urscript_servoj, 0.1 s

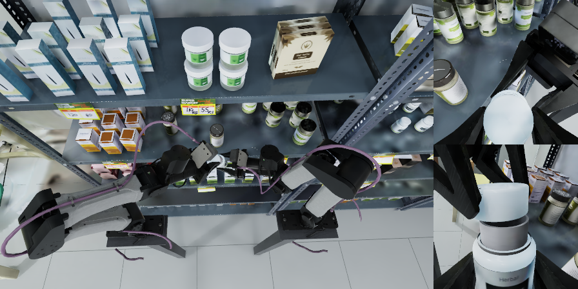R joints 44 94 14 68 -31 -19, 194 -4 122, 25 95 -18, 95 -21 23, 45. L joints -57 59 28 2 1 0, 183 27 172, 47 -74 -47, -85 -53 0, 38. Camera -158 25 905, 48 -2 -88, -4 -100 0
servoj([0.7660, 1.6328, 0.2375, 1.1911, -0.5433, -0.3351]) # right
rq_move(127) # right
servoj([-0.9930, 1.0214, 0.4913, 0.0366, 0.0135, 0.0070]) # left
rq_move(146) # left

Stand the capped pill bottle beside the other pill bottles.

servoj([0.7666, 1.6277, 0.2450, 1.1813, -0.5423, -0.3352]) # right
rq_move(165) # right
servoj([-0.9980, 1.0189, 0.4993, 0.0434, 0.0053, 0.0029]) # left
rq_move(188) # left
